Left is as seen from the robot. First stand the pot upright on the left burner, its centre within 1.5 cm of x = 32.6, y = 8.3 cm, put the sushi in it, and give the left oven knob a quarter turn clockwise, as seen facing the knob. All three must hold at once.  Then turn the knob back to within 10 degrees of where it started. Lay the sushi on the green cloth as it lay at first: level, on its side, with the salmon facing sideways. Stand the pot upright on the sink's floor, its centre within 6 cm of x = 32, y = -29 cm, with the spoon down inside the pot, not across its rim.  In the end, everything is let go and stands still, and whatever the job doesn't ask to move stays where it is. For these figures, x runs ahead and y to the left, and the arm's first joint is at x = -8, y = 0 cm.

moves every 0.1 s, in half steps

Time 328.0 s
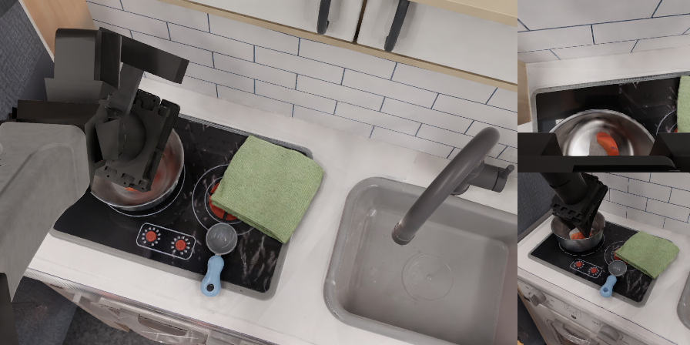C570 R466683318518589541592500461029

R499506498
hold
hold
hold
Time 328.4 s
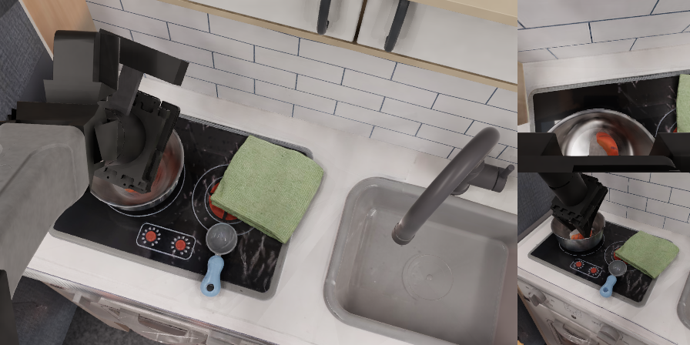C570 R466683318519589541592499460029

hold
hold
R498500500500500500517
R498500500500500500517
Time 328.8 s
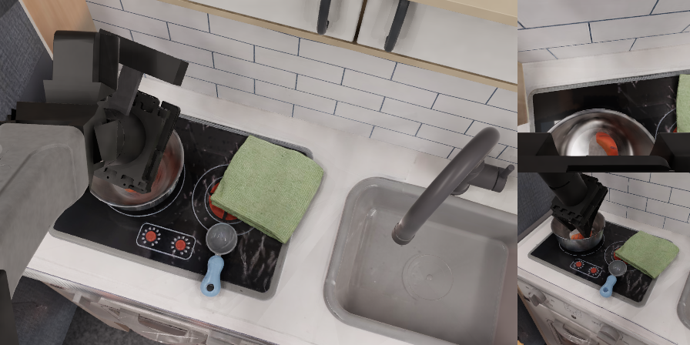C570 R466683318519589541592499460040

R498500500500500500513
hold
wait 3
R502482500
R502464500
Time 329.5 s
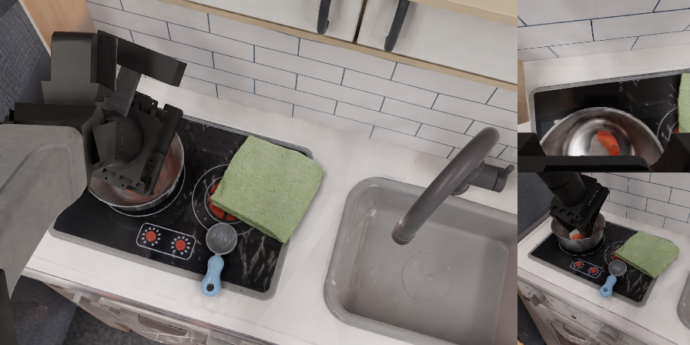C570 R465684318519589541592499460044

R497432487
R494398474
R478396456511496496495
R464408444522492493495
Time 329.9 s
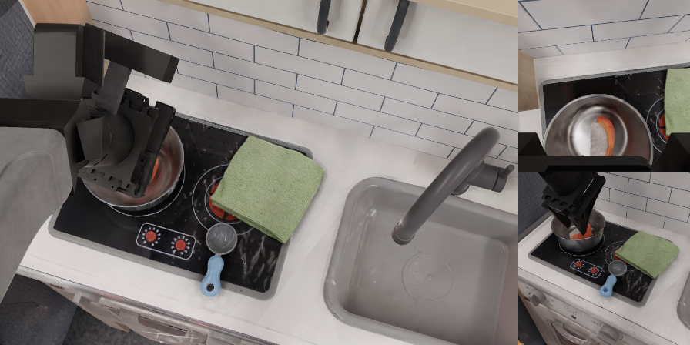C570 R463674313519589542592499461038

R457440432523488491500
R454472427521488489496
R457482438526490488494
R459478449530490487500
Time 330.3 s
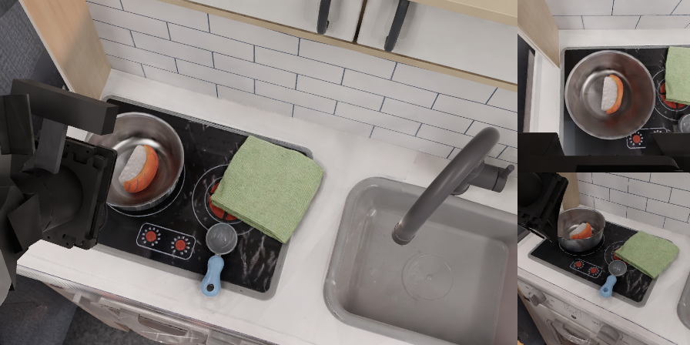C570 R455672299519585550595496470031

R457474455534494487496
R456472461534496487491
R456478459531500489500
R457486457527502490496
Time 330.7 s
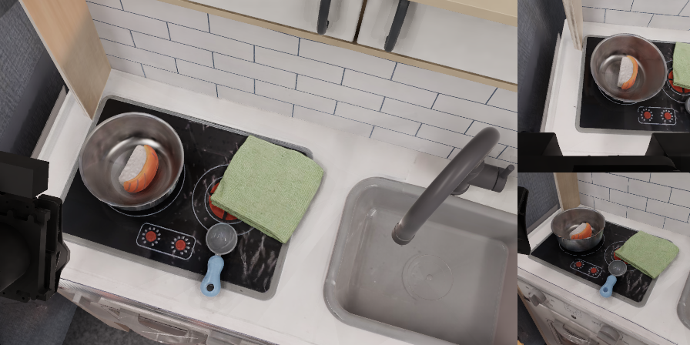C570 R446671289521577561597493476023

R460494453525506491491
R460498451522508493500
R475522467519510496500
R490546481517512498500
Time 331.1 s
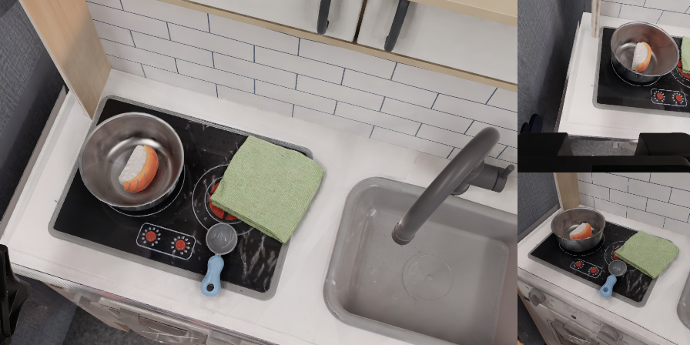C570 R438675280522571567597490479019

R499552494515512499500
R504562507512510501500
R499554522513506505500
R497544530515504508500
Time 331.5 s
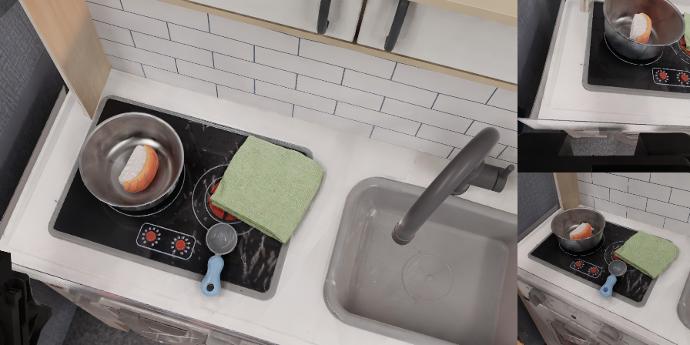C570 R440688277527571565596486475019

R494534534515502508500
R492524535515502508500
R493518531513500507500
R494514527511500505500
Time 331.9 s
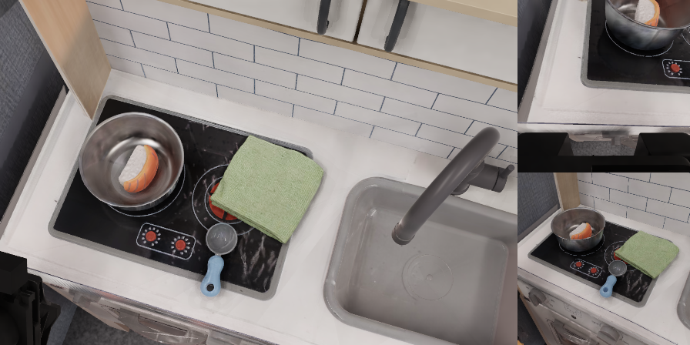C570 R440695279527569567596489473019

R497510522509500504500
R497510520507498504500
R500508516506498501500
R501510515
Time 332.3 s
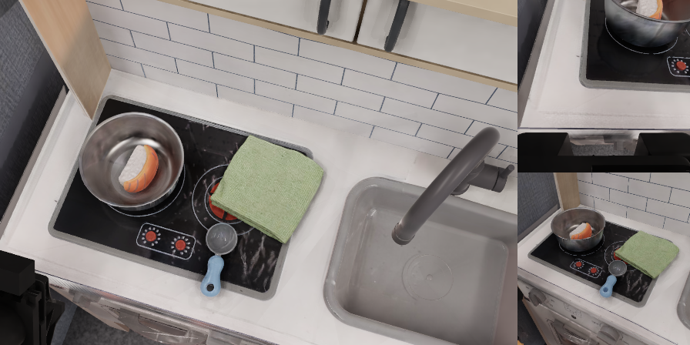C570 R440698281527568568596490472019

R499510514
R499508512
R500502510
R498496510
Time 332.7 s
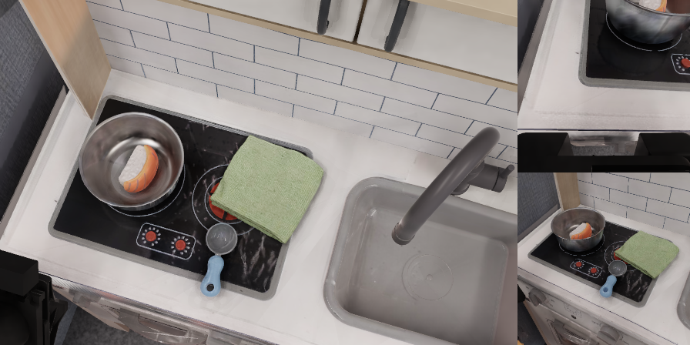C570 R440699281527568569596490472019

R498494510
R498496508
R499496506
R499496504
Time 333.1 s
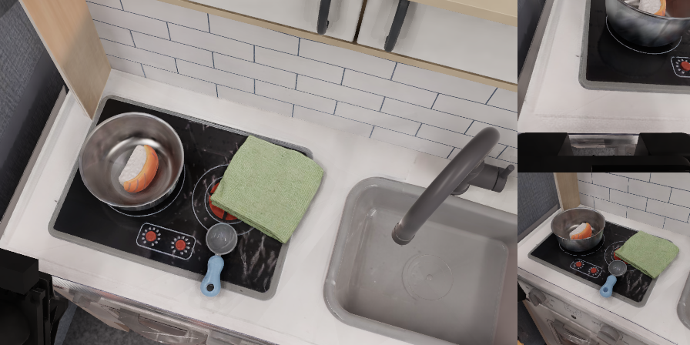C570 R441699282527567569596490472019

R497498503
R497498503
R495498503
R498498501
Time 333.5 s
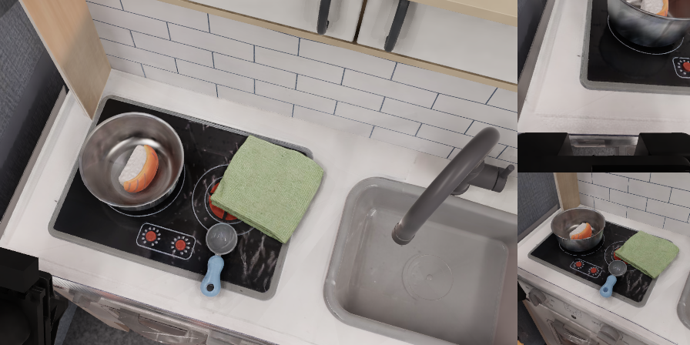C570 R441699282526567569596490473019

R498498501
R498498501
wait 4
R499500504
R501502506
R507502506
R514502503
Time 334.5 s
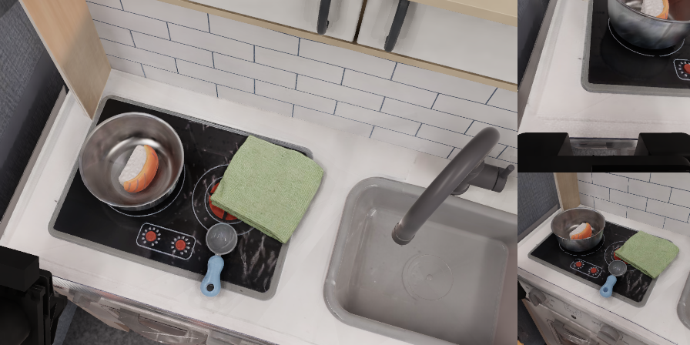C570 R440699283526567570596491473019

R519504498
R521504491
R517504490
R517502490
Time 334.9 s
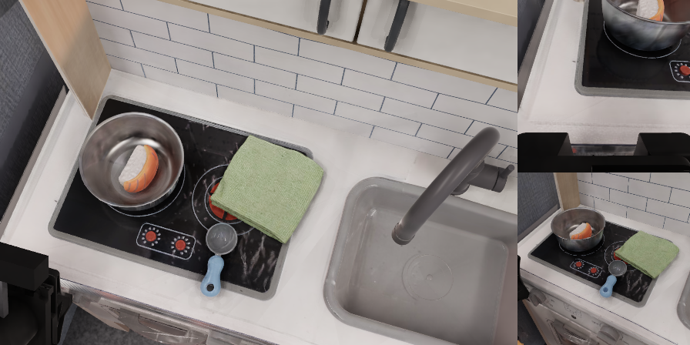C570 R442699283524567570596493473019

R523502489
R523502489
R521502489497502493500
R519504488497502493500
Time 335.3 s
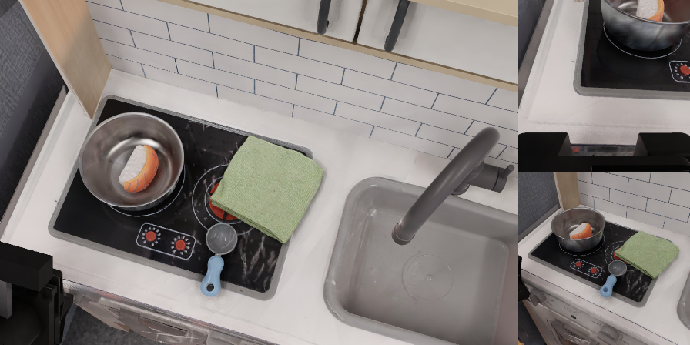C570 R442699283523567571596495474019

R519504488497502493500
R519504488497502493500
R519504488496502493500
R519504490496502493500
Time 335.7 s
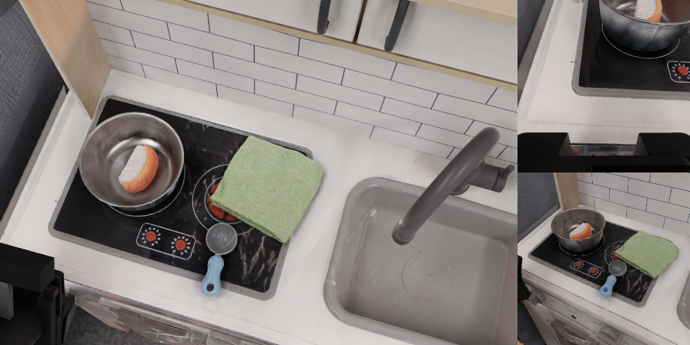C570 R443699283523567571596495474019

R514504491496502493500
R513506491496502493500
R512506493497502495500
R510504492497502495500
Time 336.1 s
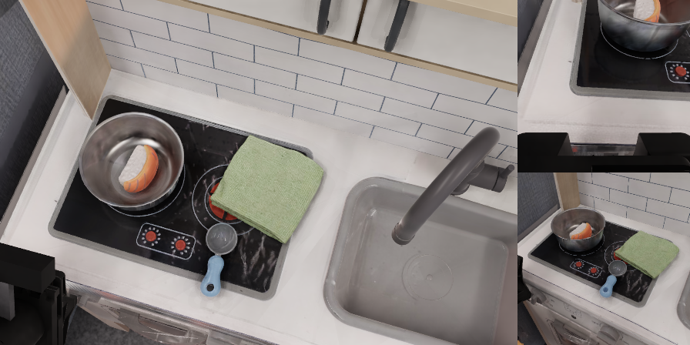C570 R443699283523567571596494474019

R510504492497502495500
R506504493
R503504495
hold
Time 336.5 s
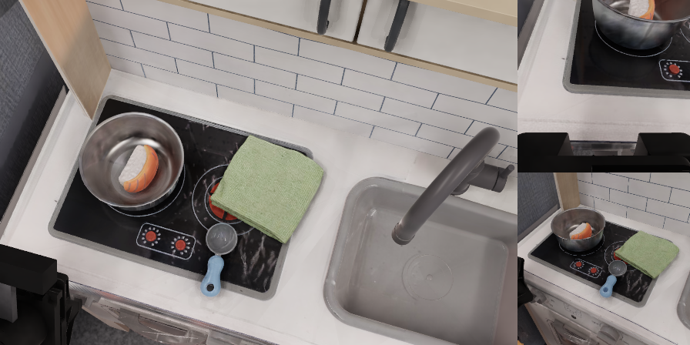C570 R445699282526567570596491473019

hold
R495500503
R491500504
R488498507503498505500
